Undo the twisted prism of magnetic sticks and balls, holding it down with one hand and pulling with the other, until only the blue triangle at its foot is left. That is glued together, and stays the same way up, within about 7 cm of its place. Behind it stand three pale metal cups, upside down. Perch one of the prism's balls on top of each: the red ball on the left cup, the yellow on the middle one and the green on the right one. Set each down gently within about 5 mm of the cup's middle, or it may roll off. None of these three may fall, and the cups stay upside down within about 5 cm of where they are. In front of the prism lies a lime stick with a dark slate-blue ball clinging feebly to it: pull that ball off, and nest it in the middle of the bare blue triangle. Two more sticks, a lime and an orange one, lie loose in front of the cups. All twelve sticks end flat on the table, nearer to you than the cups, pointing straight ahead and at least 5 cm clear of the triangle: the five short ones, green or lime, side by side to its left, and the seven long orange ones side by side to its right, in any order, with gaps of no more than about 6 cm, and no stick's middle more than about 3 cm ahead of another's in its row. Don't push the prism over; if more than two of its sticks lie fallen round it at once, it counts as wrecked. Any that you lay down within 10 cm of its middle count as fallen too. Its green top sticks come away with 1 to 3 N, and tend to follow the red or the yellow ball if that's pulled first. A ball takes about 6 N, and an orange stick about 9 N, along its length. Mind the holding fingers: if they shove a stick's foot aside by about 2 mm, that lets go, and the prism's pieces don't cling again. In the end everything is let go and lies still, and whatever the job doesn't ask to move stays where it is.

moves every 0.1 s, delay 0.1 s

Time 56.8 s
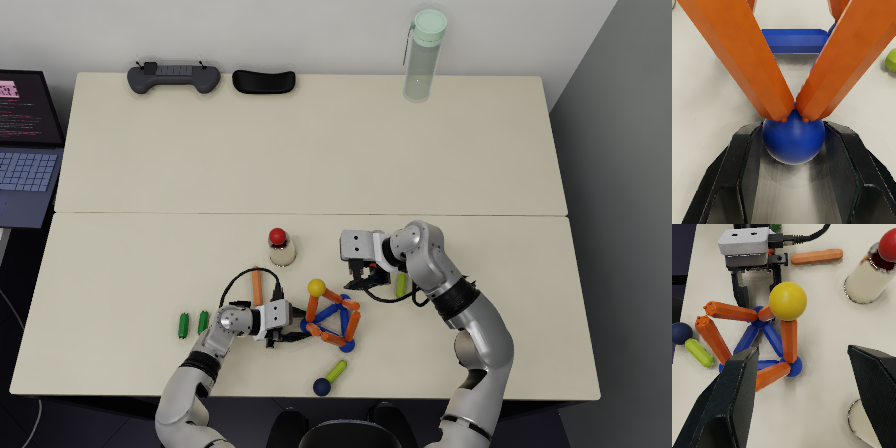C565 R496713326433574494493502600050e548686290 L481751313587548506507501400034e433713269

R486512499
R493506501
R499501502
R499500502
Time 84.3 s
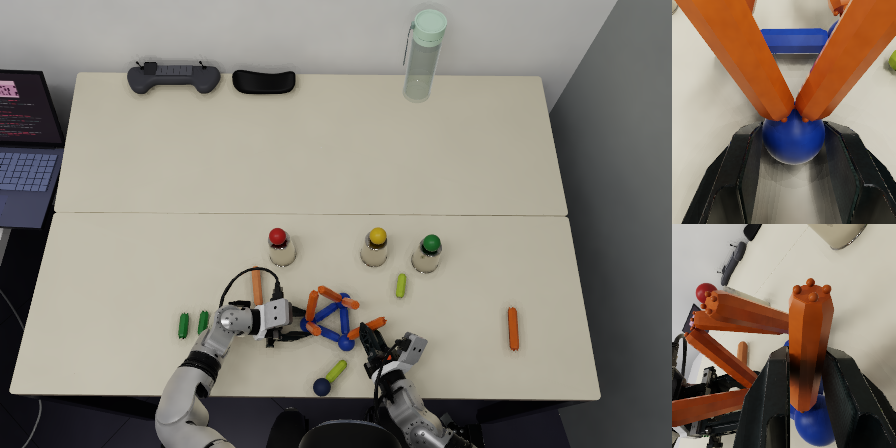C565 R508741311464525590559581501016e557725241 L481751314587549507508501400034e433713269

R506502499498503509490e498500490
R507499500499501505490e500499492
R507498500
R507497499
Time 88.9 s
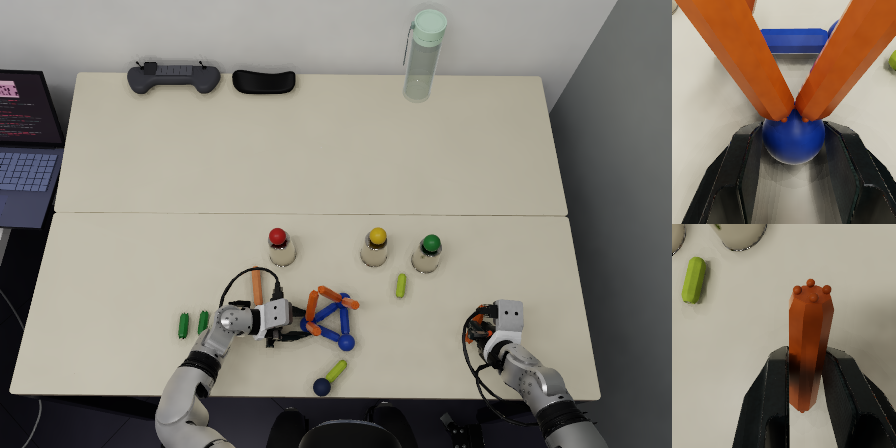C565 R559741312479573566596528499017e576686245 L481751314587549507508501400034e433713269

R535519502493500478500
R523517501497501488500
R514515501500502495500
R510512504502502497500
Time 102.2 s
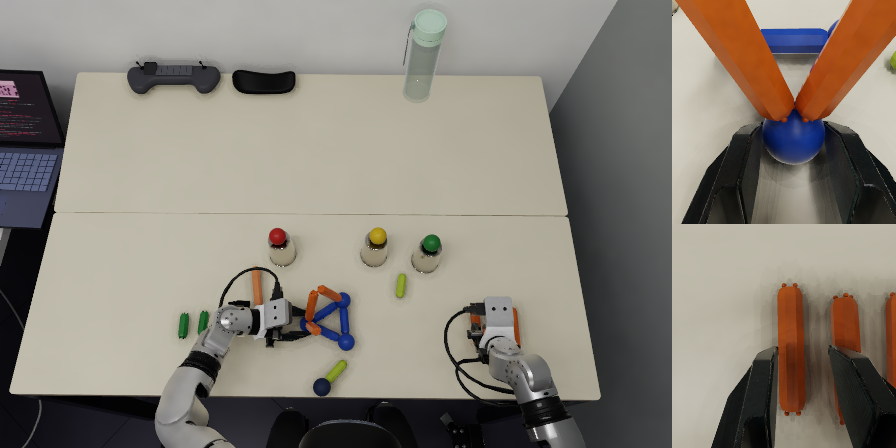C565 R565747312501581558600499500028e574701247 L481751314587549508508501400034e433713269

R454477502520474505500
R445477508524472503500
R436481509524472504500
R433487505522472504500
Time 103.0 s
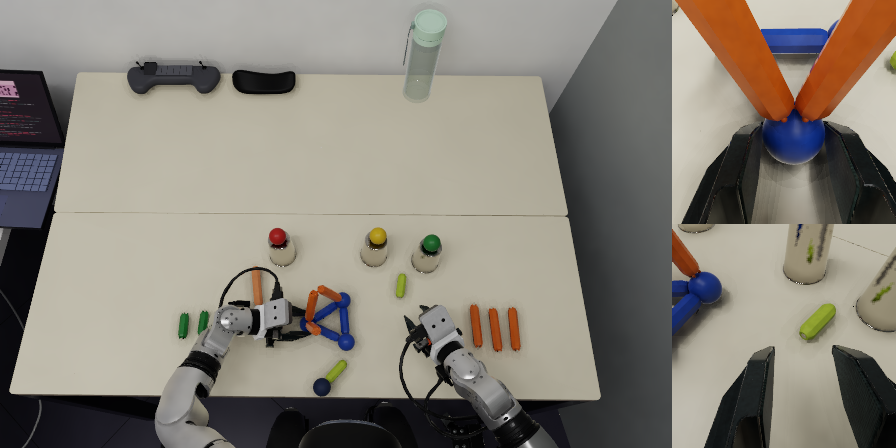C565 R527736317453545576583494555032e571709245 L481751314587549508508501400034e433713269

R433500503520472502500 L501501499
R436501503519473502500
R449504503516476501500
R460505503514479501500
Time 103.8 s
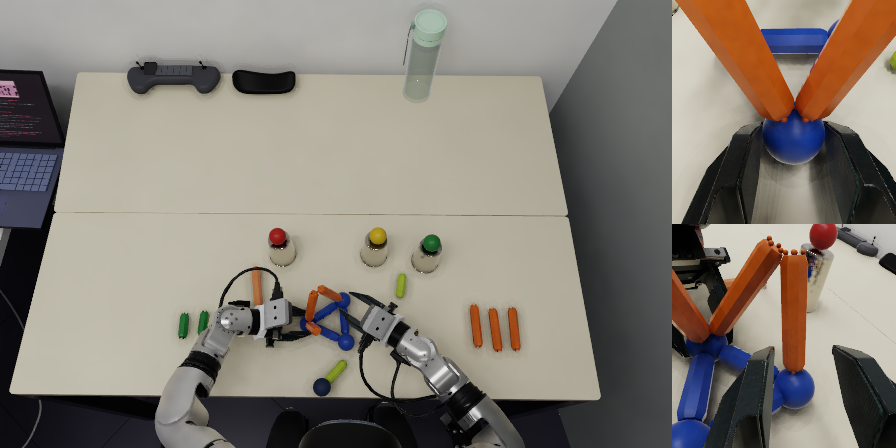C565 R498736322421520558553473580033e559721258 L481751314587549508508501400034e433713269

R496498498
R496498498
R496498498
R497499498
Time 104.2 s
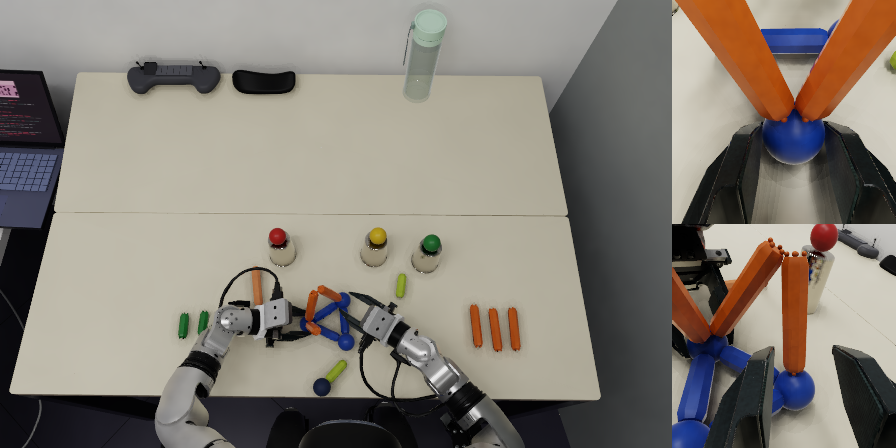C565 R498736321421519558552472581033e559721258 L481751314587549508508501400034e433713269

R497499499
R498498499
hold
hold
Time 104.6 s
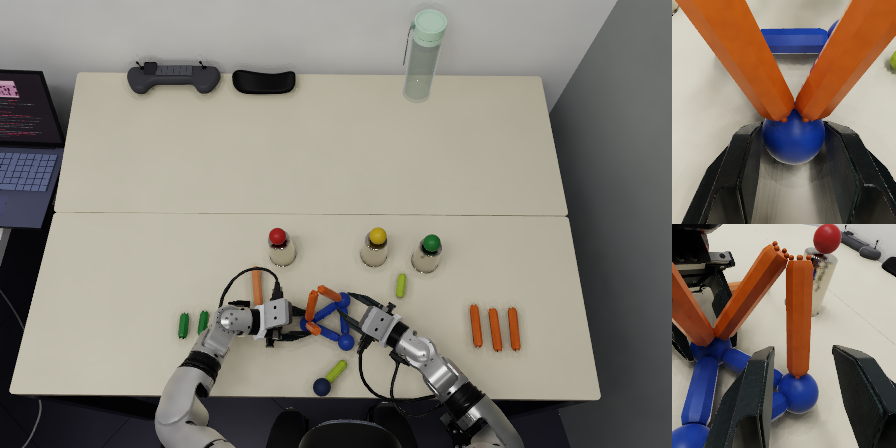C565 R497736321420519557552473581033e559721258 L481751314587549508508501400034e433713269

hold
hold
R490502507
R479504514
R478507516
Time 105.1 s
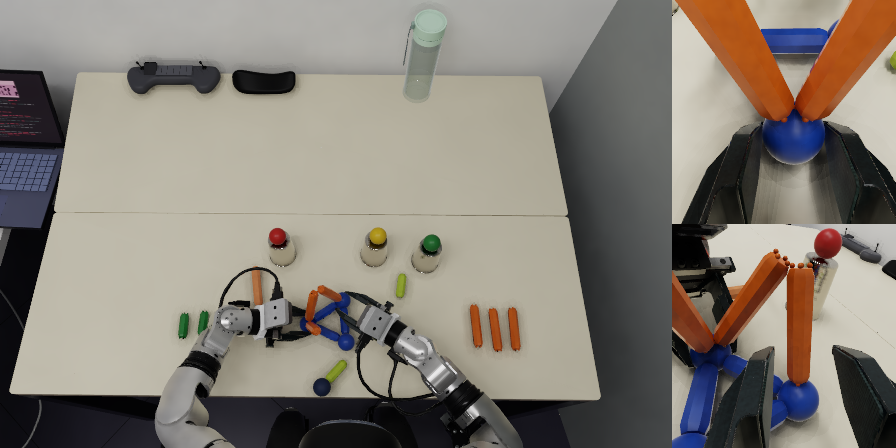C565 R497735321420518557552472581033e558721258 L481751314587549508508501400034e433713269

R484510513
R492509508
R495506504
R499503502501501499496
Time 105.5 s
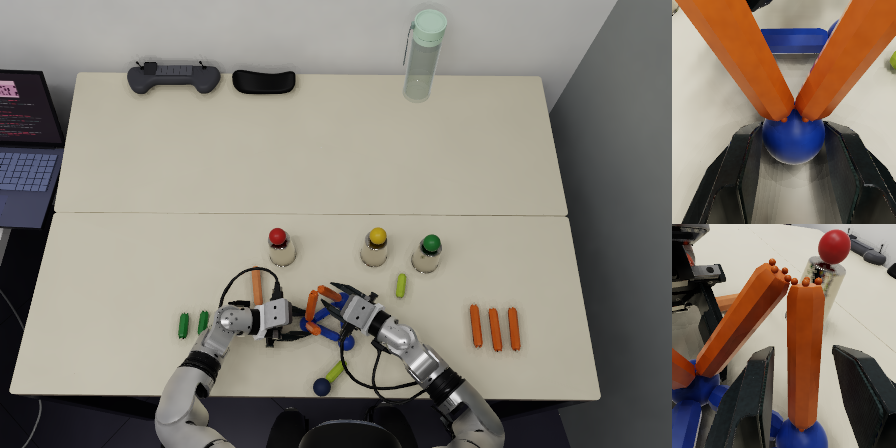C565 R490737327420518557552473581033e552723264 L481751314587549508508501400034e433713269

hold
hold
hold
hold
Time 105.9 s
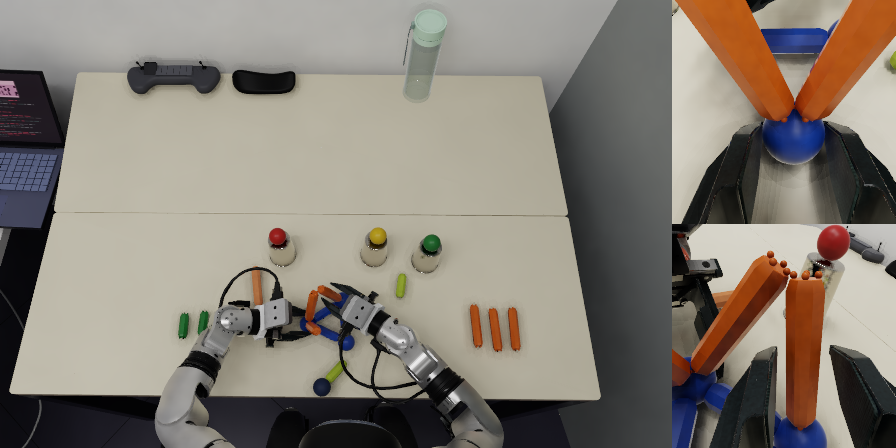C565 R490738327421519558552472581029e552723264 L481751314587549508508501400034e433713269

hold
R499500500500500500471
R499500500500500500471
R500500500500500500484
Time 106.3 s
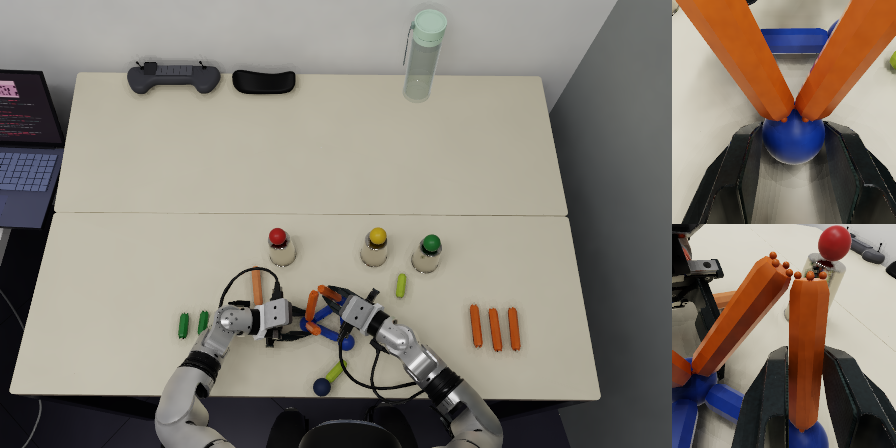C565 R489738327421518558552472581017e552723264 L481751314587549508508501400034e433713269

R500500500500500500484
R500500500500500500484
R501501504492503501490
R501502507483507502490
R503503512473512503490
R505504513468515503490
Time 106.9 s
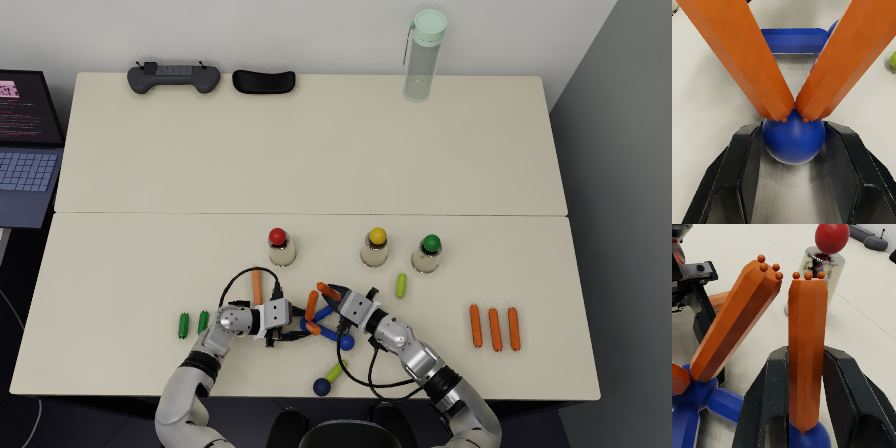C565 R489738328423524559555481581017e551723266 L481751314587549508508501400034e433713269

R506505514465516503490
R507507513464517503490
R507508512465516503490
R508508511466515504490
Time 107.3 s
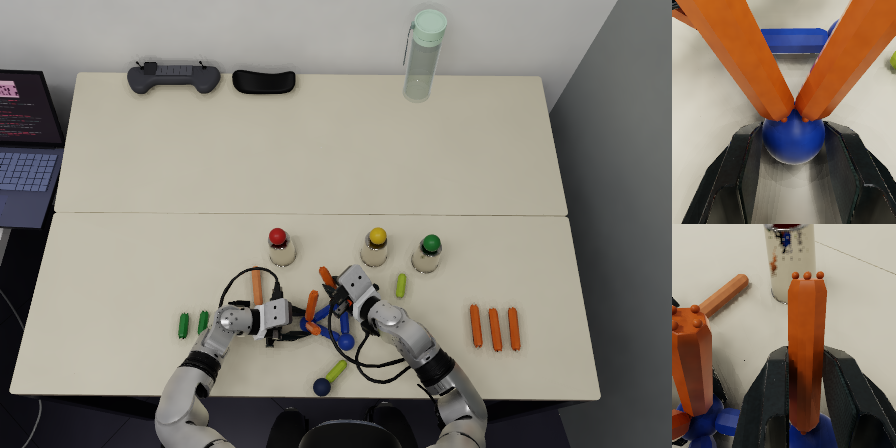C565 R490739332431542559568510573017e547722271 L481751314587549508508501400034e433713269

R506506508474511503490
R505504506481509503490
R503499506491505501490
R502495507496502501490
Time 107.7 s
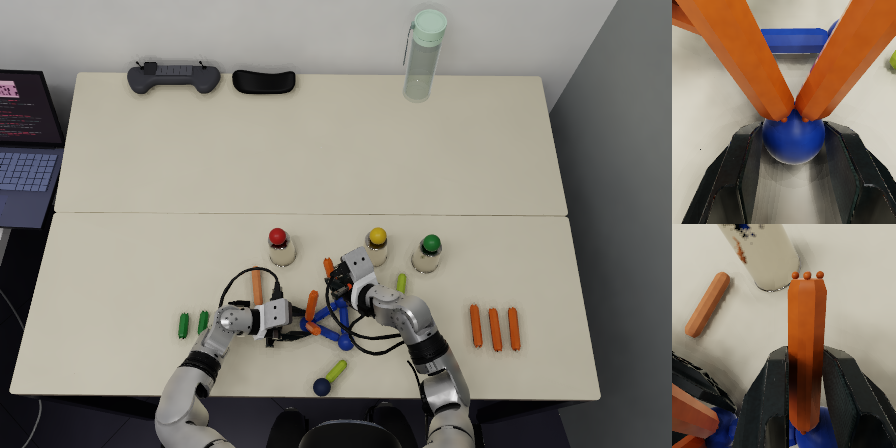C565 R491741335437558552577535554017e540719278 L481751314587549508508501400034e433713269

R500492508
R500489510
R500489510
R500489509503502502490 L501501498
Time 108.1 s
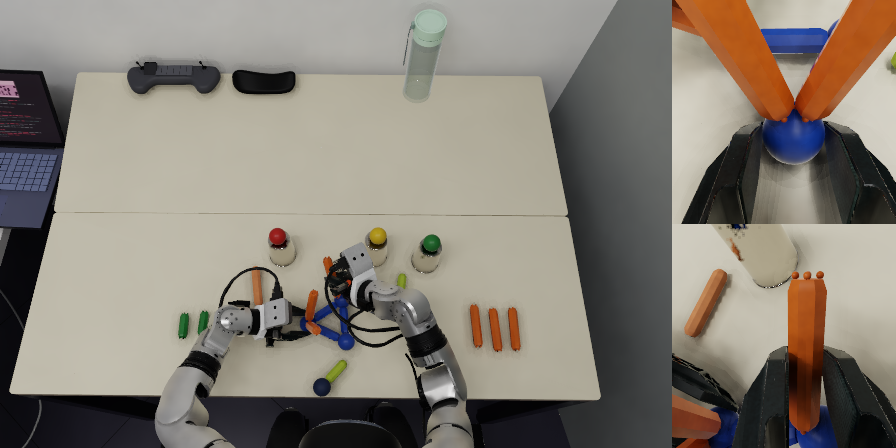C565 R491742336438561549577537553017e539717279 L481751314587549508509501400034e433713269

R501489508504502502490 L501501498
R501489508504502502490 L501501498
R501489508504502502490 L501501498
R501489508504502502490 L501501498
R501490507504501501490 L501501498
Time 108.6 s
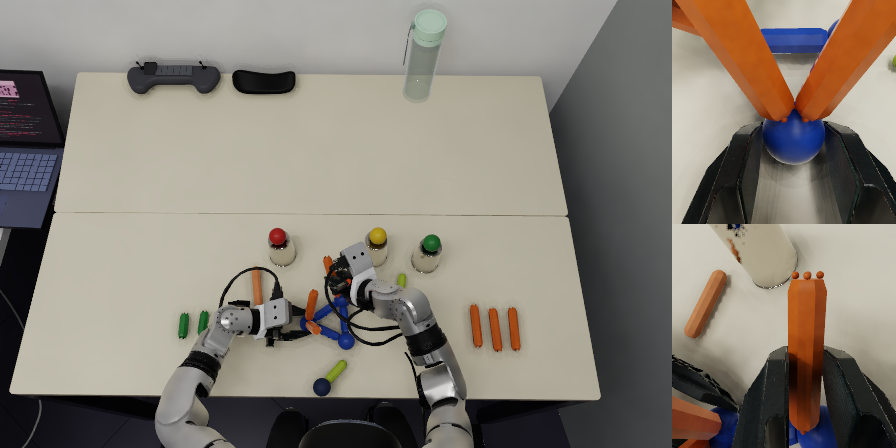C565 R491741336438561549577537552017e539717280 L481751315587549509509502400034e433713269

R501491506503501501490 L501501497
R501491506503501501490 L501501497
R501492506503501501490 L501501497
R501492506503501501490 L502501497
R502494503503501501490 L501501496
R503497500503501501490 L501501496
R505500498499503501490 L502501496
R506504498495504501490 L501501497
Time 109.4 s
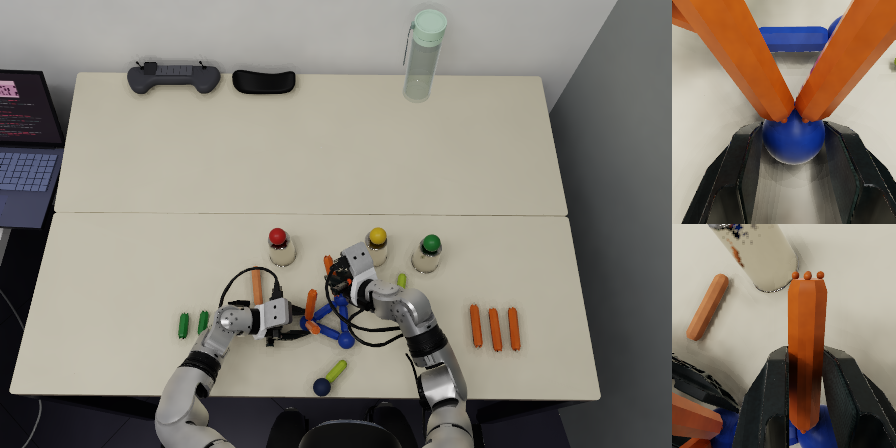C565 R491741336437560550577537552017e539717279 L481751315587549509509502400034e433713269

R506505499491505501490 L501501498
R505507499488506501490 L501501498
R505507499487506500490 L501501498
R504507499488505500490 L501501498
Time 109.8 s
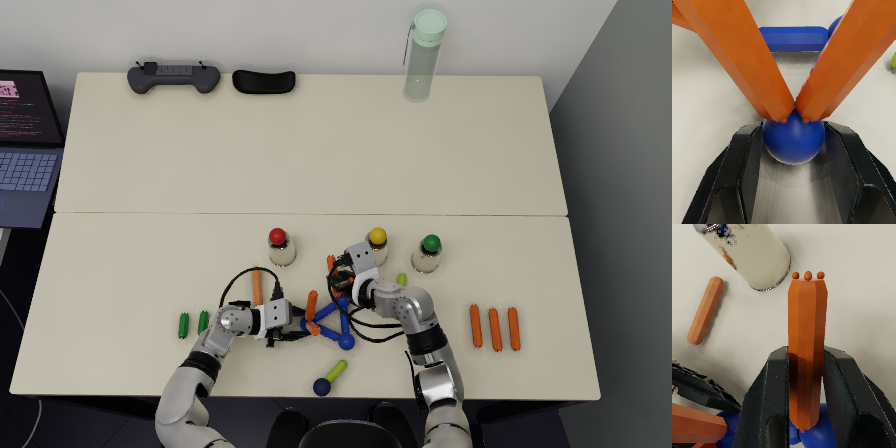C565 R492741336439562549579543544017e538717280 L481751314587549508508501400034e433713269

R503505500492502500490
R502502501496500500490
R501500504
R500497507
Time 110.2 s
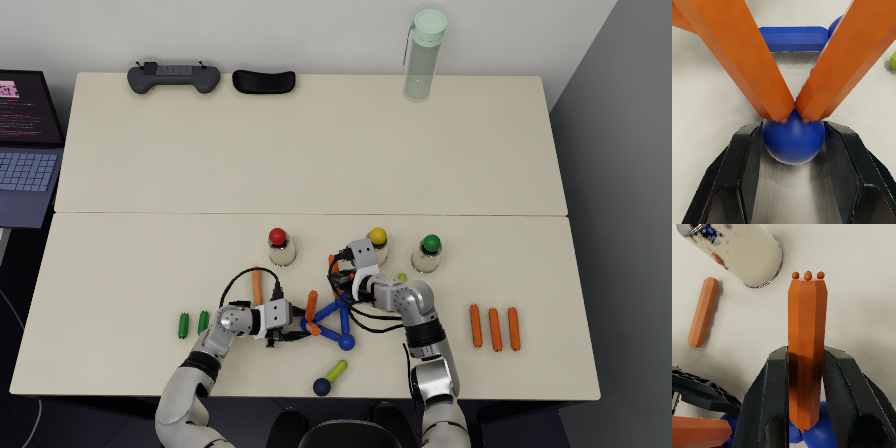C565 R492742336440566545580547538017e536716281 L481751314587549508508501400034e433713269

R500495511
R499492514 L501501498
R500492512 L501501497
R501492510503502501490 L501501496
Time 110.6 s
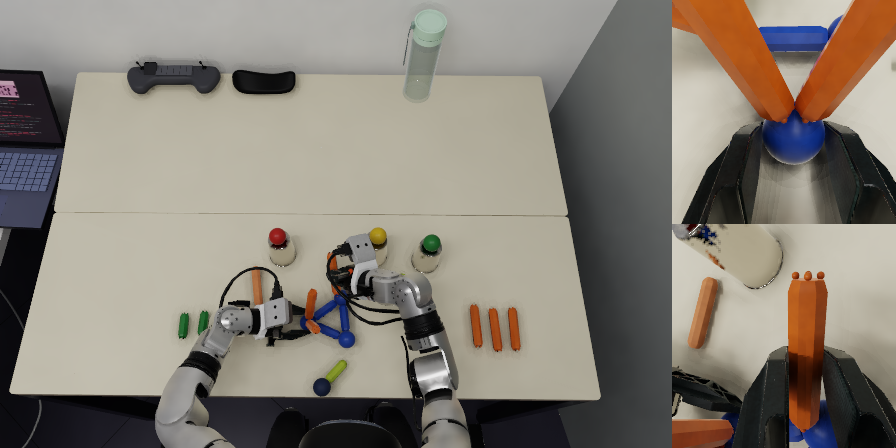C565 R492742338440568542579548537017e535713284 L481751315587548510510502401034e433713269

R502492509504502501490 L501501495498503500490
R502495504 L501501497
R499505494498497498490 L501501499
R499506494498498498490
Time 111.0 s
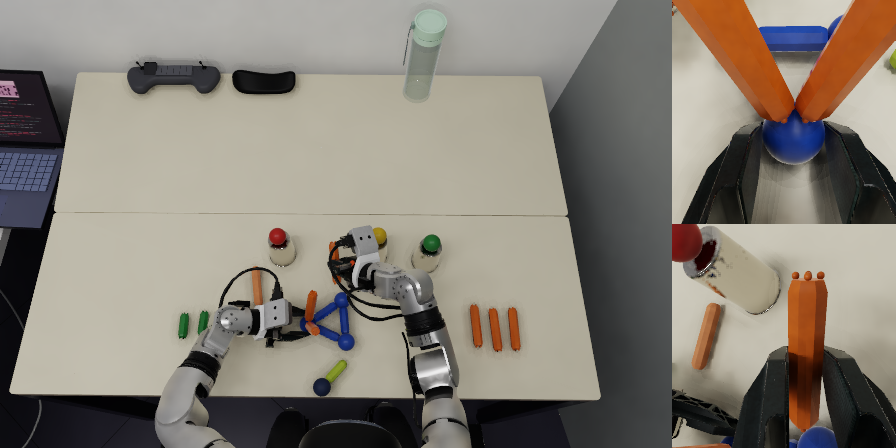C565 R492739342440564548580547537017e535712285 L481751314587549508508501400034e433713269

R499505495498498499490
R499503497 L502500499
R499502498 L502500499
R500502499 L502500499
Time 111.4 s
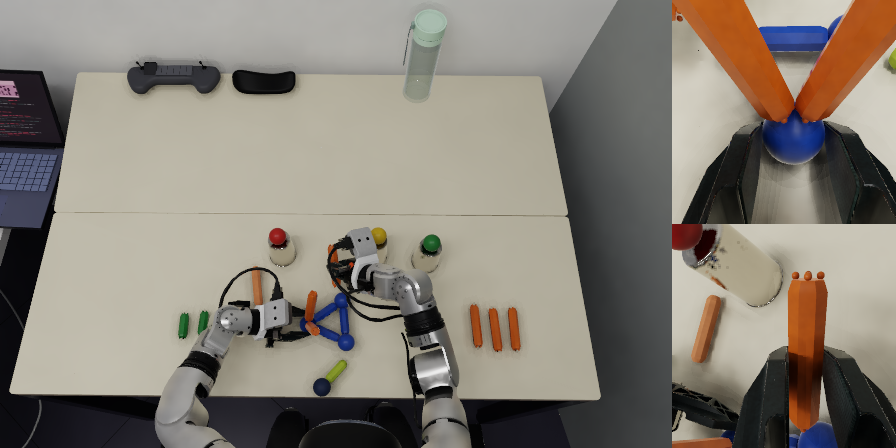C565 R492740341440565546580547538017e535712285 L481751314587549507508501400034e433713269

hold
hold
hold
R518497494501503496508
R537494488501506493500
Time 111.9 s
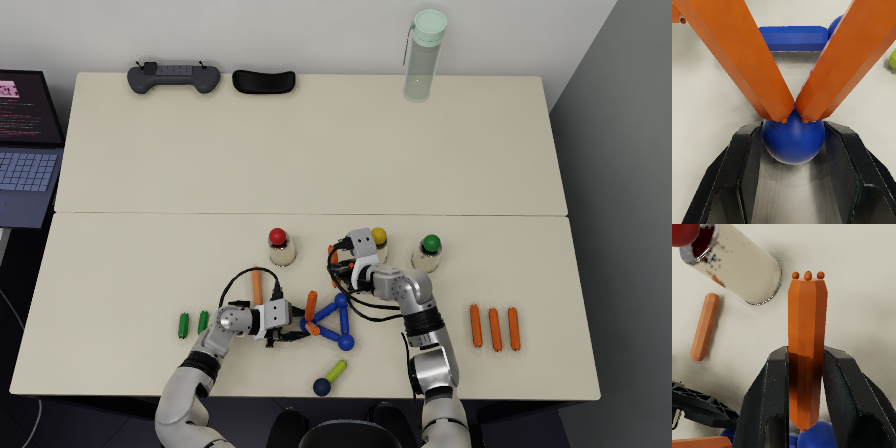C565 R493740340441567546581546537017e536712284 L481751314587549507508501400034e433713269

R557491482502508491500
R565490481503508491500
R571494479503508491500
R571496478503507491500e544502474
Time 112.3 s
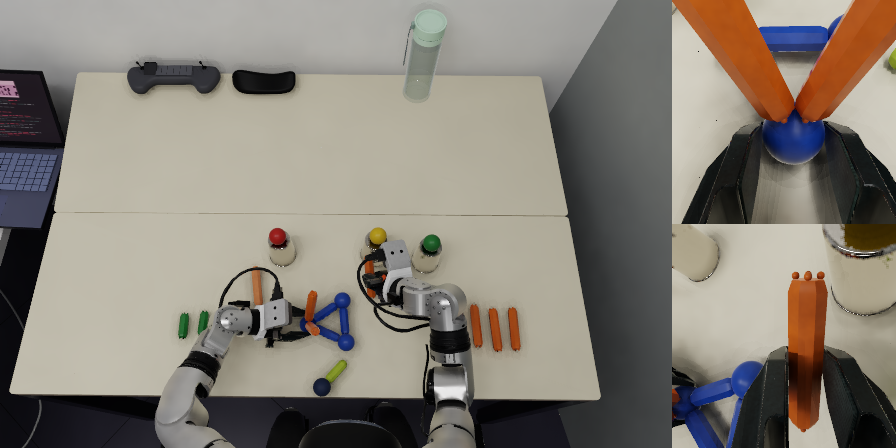C565 R513740334455573552589535528017e544717278 L481751314587549507508501400034e433713269

R571499475502508489500e547498469
R568501473501509488500
R558506469501510488500
R561509467501514485500
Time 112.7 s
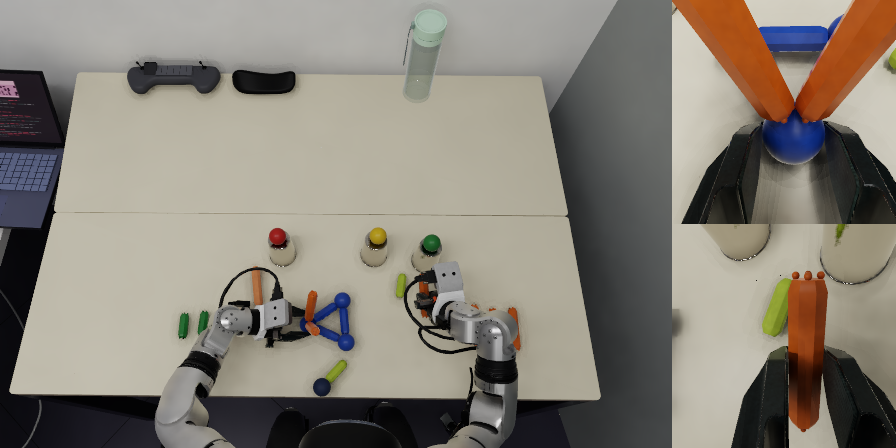C565 R539741324473578556596520518017e558717267 L481751314587549507508501400034e433713269

R546515472500514484500e520500461
R533518479500514484500e513499469
R515518490500509491500
R504517496501504497500
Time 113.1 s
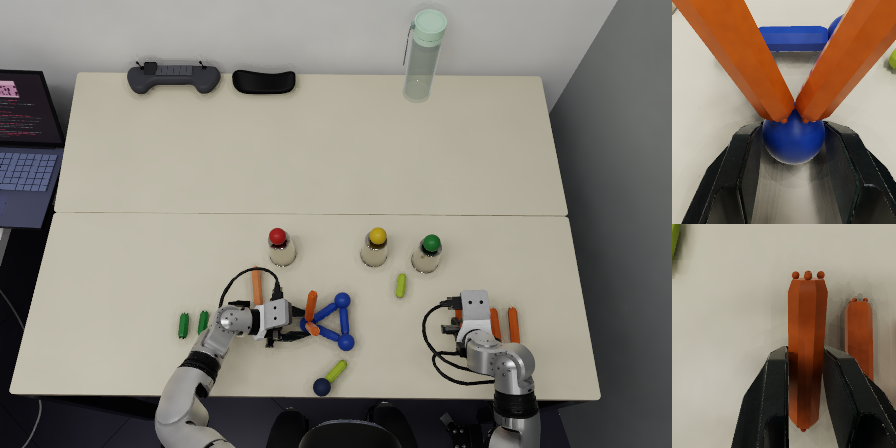C565 R554747314496582557600502503017e564718255 L481751314587549507508501400034e433713269

R504517500
R504518499e504498492
R504514499e504497494
R504511497
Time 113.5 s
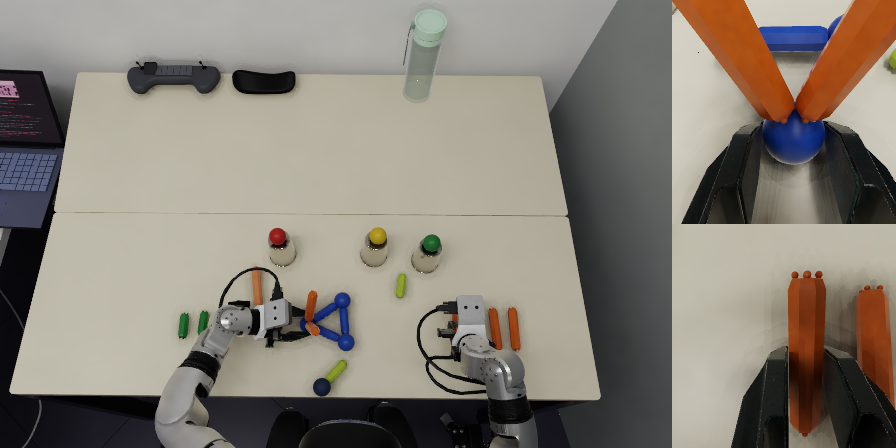C565 R554752314499581558600501501017e564719252 L481751314587549507508501400034e433713269

R504507497498501500514
R504505496498501500511
R505503497499502499506
R506502497
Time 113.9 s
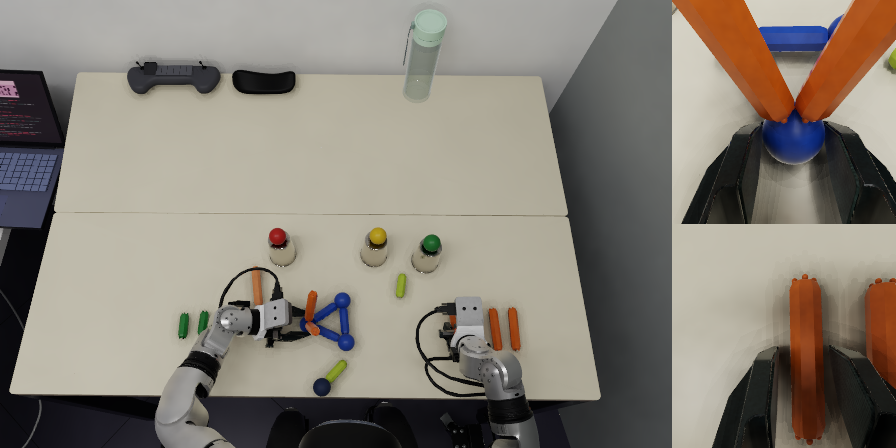C565 R553754314498582558600501501028e564718251 L481751314587549507508501400034e433713269

R505502497
R504501498
R503501499
R502501499
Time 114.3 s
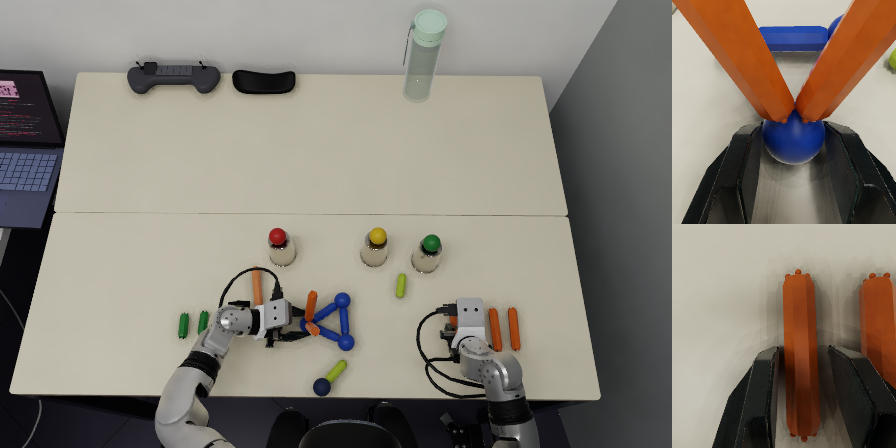C565 R554754314500582558600501500028e564718251 L481751314587549507508501400034e433713269

hold
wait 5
R500493499
R500486498
R498477497
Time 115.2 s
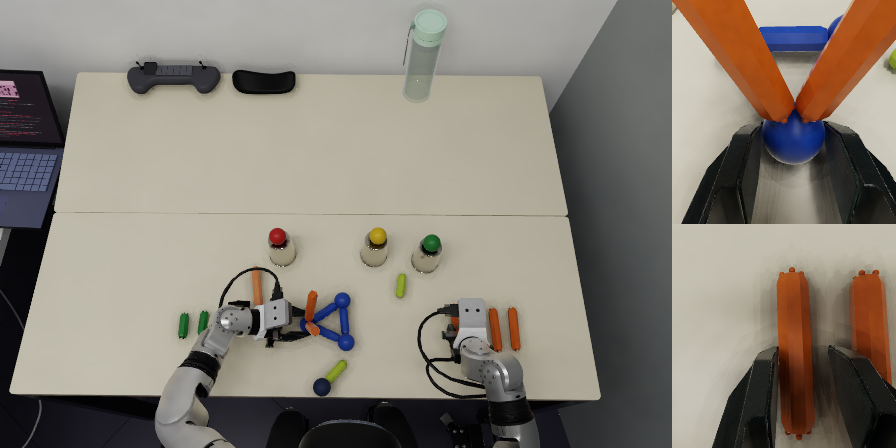C565 R556754313502582557600499499028e564718250 L481751314587549507508501400034e433713269

R496471499
R480469500505488510500e512485500
R464469501509478519500e514483494
R446472502512472524500
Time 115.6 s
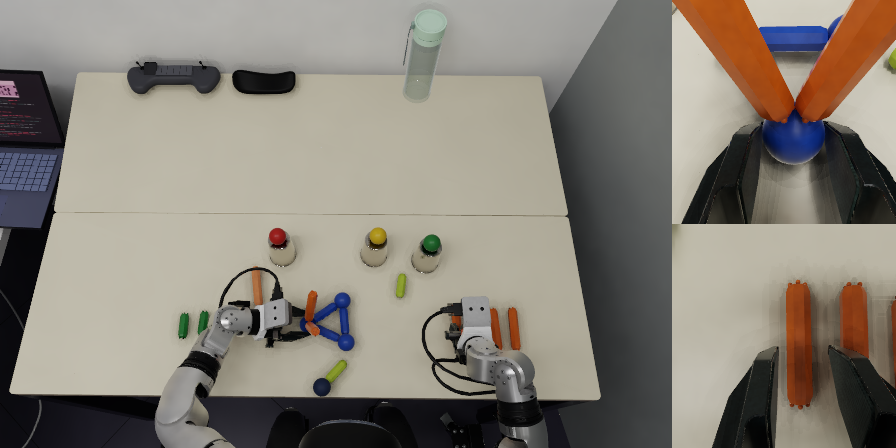C565 R553746312494581558600504506028e566716251 L481751314587549507508501400034e433713269

R435475505513471524500
R428478507513471524505
R424481506513470523505
R422484506513470524500
